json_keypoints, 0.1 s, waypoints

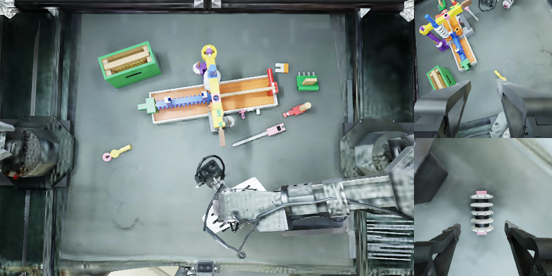R -137 -87 60, -18 -17 -97, -61 79 -2, 63. L 16 320 318, 2 -69 -72, -93 25 -26, 31. Camera -5 -7 717, 7 1 -100, 1 -100 0
{"right": {"points": [-114.5, -66.3, 176.3, -111.0, -119.9, 61.2, -162.1, -54.1, 59.2]}, "left": {"points": [13.9, 402.9, 404.9, -7.8, 326.0, 311.7, 40.2, 313.3, 325.2]}}

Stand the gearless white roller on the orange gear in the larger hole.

{"right": {"points": [-116.4, -69.1, 166.6, -112.0, -123.2, 51.7, -164.1, -57.7, 49.3]}, "left": {"points": [10.2, 389.8, 407.9, -13.0, 315.9, 312.7, 35.0, 301.5, 326.3]}}
